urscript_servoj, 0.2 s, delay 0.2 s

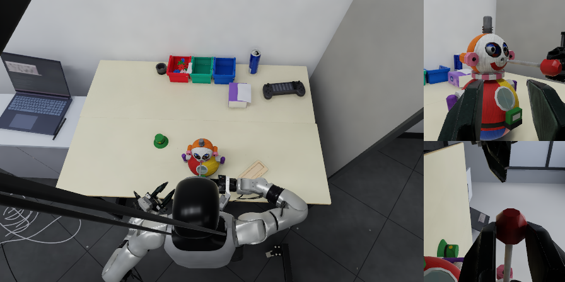R joints -37 -66 54 -25 -39 -32 -17, 177 16 175, 4 100 0, -2 0 100, 21. L joints 37 45 -11 -22 -45 -48 -37, 160 133 172, 68 -66 32, -70 -72 0, 34. Camera -110 -47 1058, 47 3 -88, 2 -100 -2
servoj([-0.6420, -1.1456, 0.9422, -0.4385, -0.6870, -0.5550, -0.3024]) # right
rq_move(190) # right
servoj([0.6535, 0.7809, -0.1834, -0.3906, -0.7783, -0.8439, -0.6508]) # left
rq_move(150) # left

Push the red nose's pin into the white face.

servoj([-0.6834, -1.1343, 0.9450, -0.3613, -0.6687, -0.6281, -0.3291]) # right
rq_move(255) # right
rq_move(153) # left
